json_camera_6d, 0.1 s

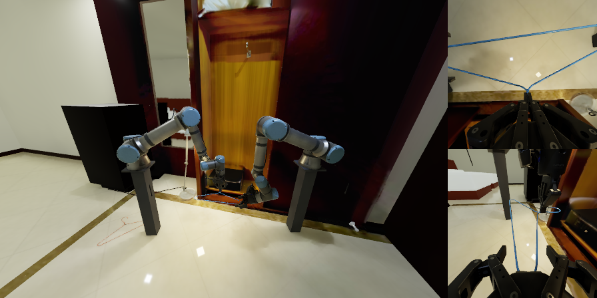R 100 417 1109, -82 34 46, 34 -34 87, 88. L -30 359 1223, -1 93 37, -96 -11 24, 3. Camera 1154, 1 -94 -35
{"right": {"position": [0.100, 0.417, 1.109], "rotation": [-0.450, -0.877, -0.165, 0.344, -0.341, 0.875], "gripper": 0.088}, "left": {"position": [-0.030, 0.359, 1.223], "rotation": [-0.264, 0.353, -0.898, -0.964, -0.111, 0.240], "gripper": 0.003}}

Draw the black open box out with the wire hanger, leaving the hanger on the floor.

{"right": {"position": [0.101, 0.417, 1.109], "rotation": [-0.451, -0.877, -0.164, 0.346, -0.341, 0.874], "gripper": 0.083}, "left": {"position": [-0.030, 0.359, 1.223], "rotation": [-0.265, 0.354, -0.897, -0.964, -0.111, 0.241], "gripper": 0.000}}
